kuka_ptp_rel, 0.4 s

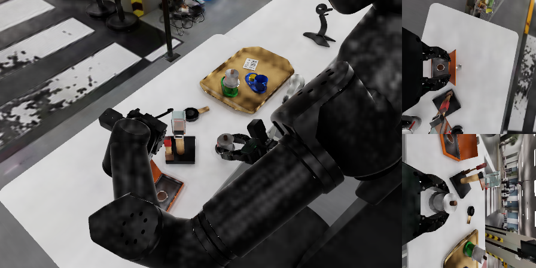R joints 16 -7 45 -89 -11 -1 -45, 323 -10 58, 87 -2 -50, -2 -100 0, 56. L joints -42 58 -55 -99 125 38 65, 441 289 154, 26 5 -97, 21 -98 1, 42. Camera 5 535 918, 38 -48 -79, -78 -62 0

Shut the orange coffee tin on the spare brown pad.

R: PTP_REL {A1 1.52, A2 -10.13, A3 -0.14, A4 -7.59, A5 -6.05, A6 -2.83, A7 -3.79}
R: GRIP(15.4)
L: PTP_REL {A1 -4.94, A2 -7.11, A3 -2.05, A4 14.11, A5 -5.64, A6 4.95, A7 -5.70}
L: GRIP(42.5)
